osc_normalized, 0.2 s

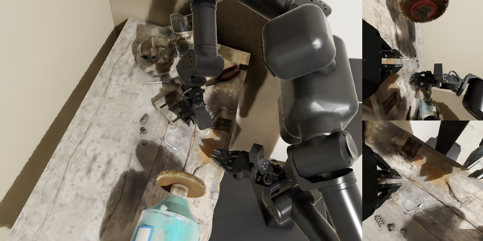R 334 -75 45, 0 0 -100, 90 44 0, 13. L 236 81 78, 89 -41 -21, -42 -91 -1, 16. Camera 309 636 1149, 5 -54 -84, -100 -8 0

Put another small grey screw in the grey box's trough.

[-0.018, 0.019, -0.017, 0.000, -0.006, -0.025, 0.75, 0.000, 0.000, 0.000, 0.000, 0.000, 0.000, 0.70]
